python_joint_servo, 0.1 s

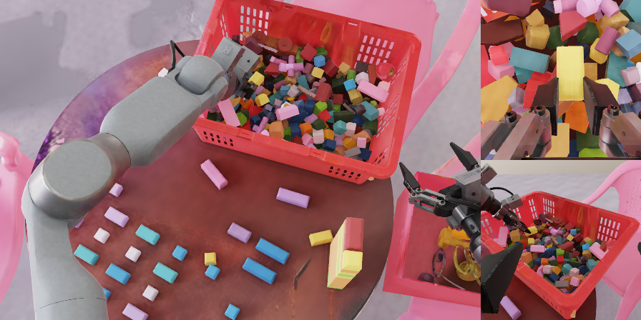R joints -98 62 71 135 40 -33 -26, 419 -321 326, 93 28 -25, 29 -96 -1, 98. L joints -25 -83 92 -49 -103 26 5, 721 -53 85, 42 -40 -82, -69 -72 0, 23. Camera 74 34 1223, 38 -4 -93, -9 -100 0
right.servo_j([-1.710, 1.085, 1.248, 2.362, 0.690, -0.575, -0.446])
right.gripper.move(0.098)
left.servo_j([-0.437, -1.454, 1.607, -0.862, -1.795, 0.457, 0.090])
left.gripper.move(0.023)

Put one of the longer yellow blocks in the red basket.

left.servo_j([-0.422, -1.464, 1.609, -0.833, -1.792, 0.452, 0.097])
left.gripper.move(0.040)
